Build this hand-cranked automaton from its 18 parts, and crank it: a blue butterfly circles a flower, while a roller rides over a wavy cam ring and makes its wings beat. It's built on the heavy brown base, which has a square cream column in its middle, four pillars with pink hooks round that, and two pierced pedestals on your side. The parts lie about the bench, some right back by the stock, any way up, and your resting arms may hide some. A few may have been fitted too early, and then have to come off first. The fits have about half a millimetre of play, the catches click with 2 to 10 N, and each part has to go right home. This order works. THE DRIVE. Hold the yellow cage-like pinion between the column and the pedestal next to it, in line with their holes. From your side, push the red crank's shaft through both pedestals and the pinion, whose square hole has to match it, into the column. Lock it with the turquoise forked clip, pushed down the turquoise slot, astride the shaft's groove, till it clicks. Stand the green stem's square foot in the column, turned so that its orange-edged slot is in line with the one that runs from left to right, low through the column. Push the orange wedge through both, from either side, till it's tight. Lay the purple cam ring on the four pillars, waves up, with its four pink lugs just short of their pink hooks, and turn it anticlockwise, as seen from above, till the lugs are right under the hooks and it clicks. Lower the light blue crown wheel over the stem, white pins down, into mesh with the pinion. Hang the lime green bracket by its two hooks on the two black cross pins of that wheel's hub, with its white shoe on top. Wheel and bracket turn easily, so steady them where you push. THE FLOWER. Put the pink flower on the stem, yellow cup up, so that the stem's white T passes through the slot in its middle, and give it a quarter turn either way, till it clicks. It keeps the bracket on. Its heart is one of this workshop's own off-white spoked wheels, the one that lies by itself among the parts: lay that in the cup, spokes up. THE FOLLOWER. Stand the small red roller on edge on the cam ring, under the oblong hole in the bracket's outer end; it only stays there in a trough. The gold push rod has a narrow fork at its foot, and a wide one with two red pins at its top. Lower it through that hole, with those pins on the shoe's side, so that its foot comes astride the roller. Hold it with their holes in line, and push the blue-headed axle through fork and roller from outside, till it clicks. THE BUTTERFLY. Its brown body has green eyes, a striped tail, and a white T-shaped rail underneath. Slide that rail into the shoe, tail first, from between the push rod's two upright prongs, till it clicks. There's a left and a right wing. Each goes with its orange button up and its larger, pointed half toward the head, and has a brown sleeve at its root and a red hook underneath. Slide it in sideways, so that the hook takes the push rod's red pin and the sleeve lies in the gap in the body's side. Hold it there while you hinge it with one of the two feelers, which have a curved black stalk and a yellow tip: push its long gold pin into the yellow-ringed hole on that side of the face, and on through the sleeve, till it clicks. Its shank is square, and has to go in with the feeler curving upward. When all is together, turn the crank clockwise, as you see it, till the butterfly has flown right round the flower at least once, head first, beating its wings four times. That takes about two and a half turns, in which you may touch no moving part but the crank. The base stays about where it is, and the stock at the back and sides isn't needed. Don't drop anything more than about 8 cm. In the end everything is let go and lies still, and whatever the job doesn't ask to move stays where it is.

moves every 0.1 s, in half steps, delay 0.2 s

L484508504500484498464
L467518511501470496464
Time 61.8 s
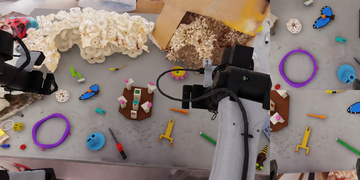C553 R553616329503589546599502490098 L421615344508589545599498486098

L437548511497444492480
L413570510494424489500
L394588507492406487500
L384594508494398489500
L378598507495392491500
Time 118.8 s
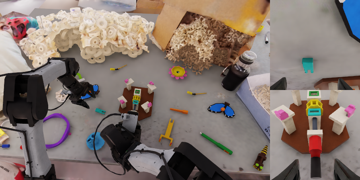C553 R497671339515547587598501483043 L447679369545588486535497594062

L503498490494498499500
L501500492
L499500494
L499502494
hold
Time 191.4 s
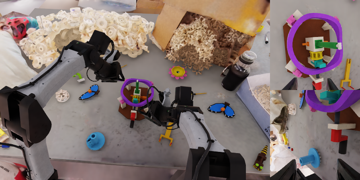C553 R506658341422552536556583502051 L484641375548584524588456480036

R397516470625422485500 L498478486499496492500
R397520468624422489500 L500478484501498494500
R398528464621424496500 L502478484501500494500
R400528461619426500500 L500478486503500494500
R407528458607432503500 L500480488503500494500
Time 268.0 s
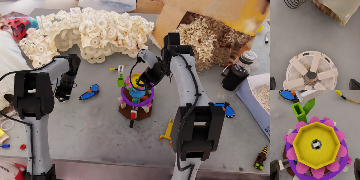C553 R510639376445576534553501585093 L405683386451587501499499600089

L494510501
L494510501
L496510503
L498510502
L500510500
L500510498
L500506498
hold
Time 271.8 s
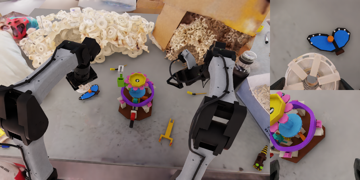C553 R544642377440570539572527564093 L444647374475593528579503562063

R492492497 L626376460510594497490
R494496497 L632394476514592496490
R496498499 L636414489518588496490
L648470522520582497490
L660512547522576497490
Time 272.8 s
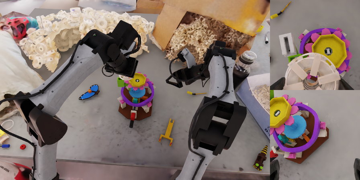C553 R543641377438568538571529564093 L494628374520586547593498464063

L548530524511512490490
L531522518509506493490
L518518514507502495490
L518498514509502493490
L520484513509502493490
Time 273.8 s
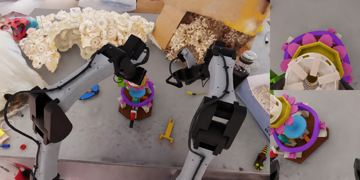C553 R543641377438568538571529564093 L502641378523586546589501454063

L513484506505500493490
L509486505503500495490
L505490503
L504490501
L502494500
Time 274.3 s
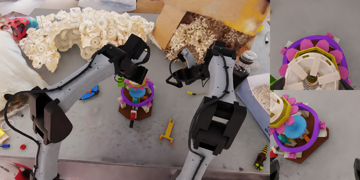C553 R543641377438568538571529564093 L503640379525584548589500454063

L502496500
hold
hold
L500504498
L500504498
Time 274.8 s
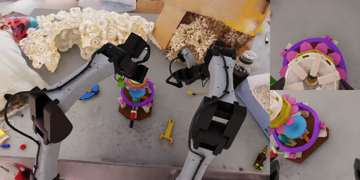C553 R543641377438568538571529564093 L504638379526583549589500453063

L500504498
L500504498
L500504498
L500504498
L500504498
L500504498
L500504498
hold
L498510500
L498518502496500503490
L498526502
L498534502495500505490
L498538502493500507490
L498542502493500507490
L496538503495500507490
L496528501495500505490
L496524501
L496524501
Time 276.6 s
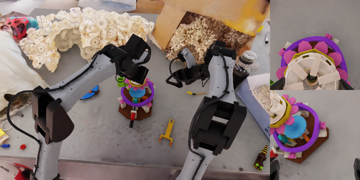C553 R543641377438568538571529564093 L504641380525584547589500454063

L496522501
L496522501
L496522501
L496518499
L496512499
L498508498
hold
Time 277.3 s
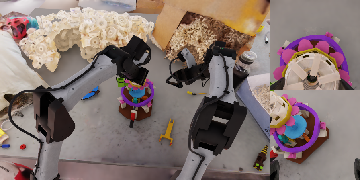C553 R543641377438568538571529564093 L504643379524585546589500454063

hold
hold
hold
L500502500500500500527
L500502500500500500527
L500500500500500500518
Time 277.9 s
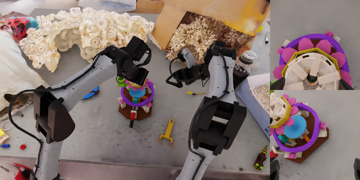C553 R543641377438568538571529564093 L504644379524586546589500454067

L502496502
L502494502
L502494502
L500494502
L500494502
L497492496500500502500
L494492489
L485476478499498504500
L476460471499496504500
L448452461497486506500
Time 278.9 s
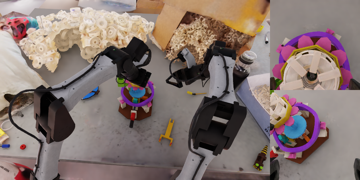C553 R543641377438568538571529564093 L504645379523586545589501453089

L423440456499478506500
L387450445495468509500
L360472436491462511500
L339502431484458514500
L331526432478454517500
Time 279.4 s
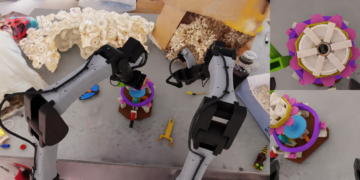C553 R543641377438568538571529564093 L494642371515590541591503460089

L335534430474456514500
L342536425473458510500
L344534423473460506500
L350532420472462504500
L352532421472466502500
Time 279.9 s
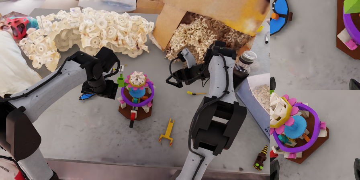C553 R543641377438568538571529564093 L463650359496596526598508484089

L356534421470468500500
L356538419469470496500
L358538419469470494500
L360540418471472492500
L364538420470474490500
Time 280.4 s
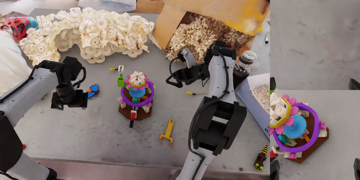C553 R543641377438568538571529564093 L432659348491599506599508510089

L366538418470474486500
L367538417472474484500
L371544415469472480500
L375550414466472476500
L386544419470474476500
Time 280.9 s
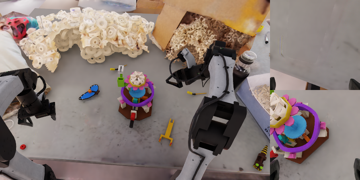C553 R543641377438568538571529564093 L400668335498599488593506537089

L391534430475474477500
L417518455486482484500
L444510471492486489500
L479500481493496491500
L500492486495500493500
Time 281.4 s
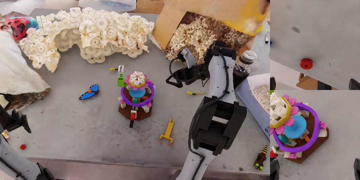C553 R543641377438568538571529564093 L374678324515596476582501558089

L508490487495502495500
L512490486495502495500
L512490486493502495500
L512490486493500495500
L512490486495500495500
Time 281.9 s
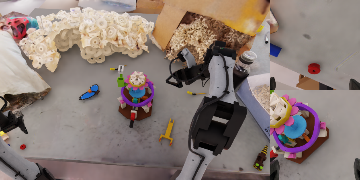C553 R543641377438568538571529564093 L372679323516596476581501558089

L509492491
L505494495
L502494498
L500496500
L498496502
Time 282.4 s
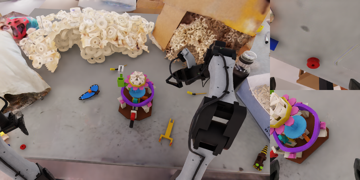C553 R543641377438568538571529564093 L373678322519595474581500558089

L496496503
L496496503
L498498502
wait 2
L498498500500500502491
L498498500500500502491
L498498500500500502482
L498498500500500502482
L500498500500500502482
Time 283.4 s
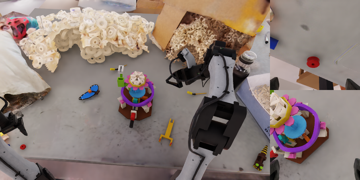C553 R543641377438568538571529564093 L373678322519595474582500558077

L500500500500500500482
L500500500500500500486
L500502500500500500493
hold
hold
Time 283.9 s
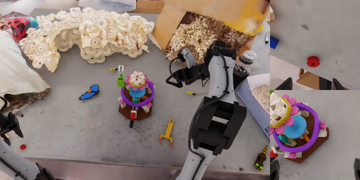C553 R543641377438568538571529564093 L373678322518595474582500558047

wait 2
L497518505505502503500
L493536509509504507500
L495534507509502507500
L498536502506502503500
L498532500506502503500
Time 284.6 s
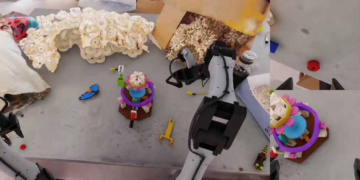C553 R543641377438568538571529564093 L373680322517595475582500558046

L503534495
L505532493
L502522498
L501516496502500500500
L505514491500500498500
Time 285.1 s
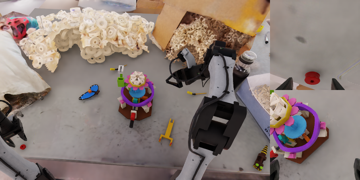C553 R543641377438568538571529564093 L374686321516596477582500557046

L510516486497500496500
L512516482495500495500
L510514484495500495500
L506512487
L507512489
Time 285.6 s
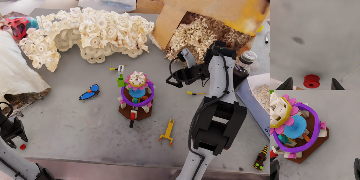C553 R543641377438568538571529564093 L375687320516596476582500557046

L507512489
L507510489
L505510491
L505510491
L505510491
L503508495
L502506498
L500504500
L500504500
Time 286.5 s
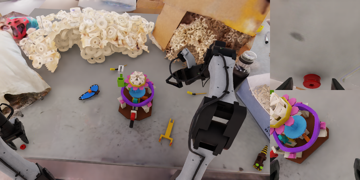C553 R543641377438568538571529564093 L375688319518595475582500557046

L500504500
hold
hold
hold
hold
L500500500500500500491
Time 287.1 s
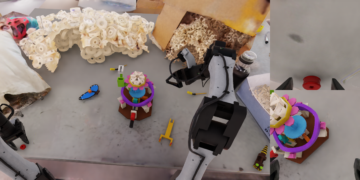C553 R543641377438568538571529564093 L375688319518595475582499557046

L500500500500500500491
L500500500500500500482
L500500500500500500482
L500500500500500500482
L500500500500500500485
L500500500500500500486
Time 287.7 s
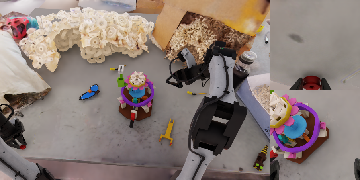C553 R543641377438568538571529564093 L375688319518595475582499557022

L500500500500500500491
L500500500500500500491
L500500500500500500491
hold
hold
